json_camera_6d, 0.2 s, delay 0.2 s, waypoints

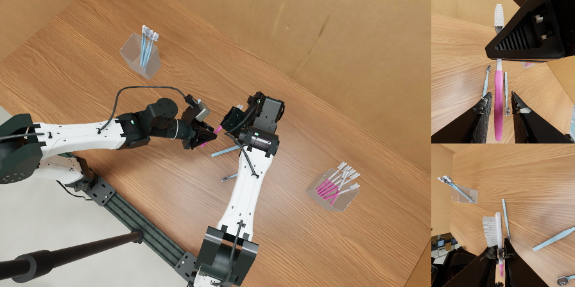R 38 -74 802, -41 -34 85, 70 47 53, 5. L -12 -31 808, 89 9 45, 29 64 -71, 30. Camera 946, 1 -26 -97
{"right": {"position": [0.038, -0.074, 0.802], "rotation": [0.582, -0.812, -0.051, 0.704, 0.471, 0.532], "gripper": 0.005}, "left": {"position": [-0.012, -0.031, 0.808], "rotation": [0.356, -0.761, -0.542, 0.292, 0.642, -0.709], "gripper": 0.030}}

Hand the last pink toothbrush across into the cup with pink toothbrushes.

{"right": {"position": [0.058, -0.067, 0.790], "rotation": [0.592, -0.805, -0.043, 0.700, 0.487, 0.523], "gripper": 0.000}, "left": {"position": [-0.042, -0.036, 0.789], "rotation": [0.352, -0.760, -0.546, 0.292, 0.643, -0.708], "gripper": 0.030}}
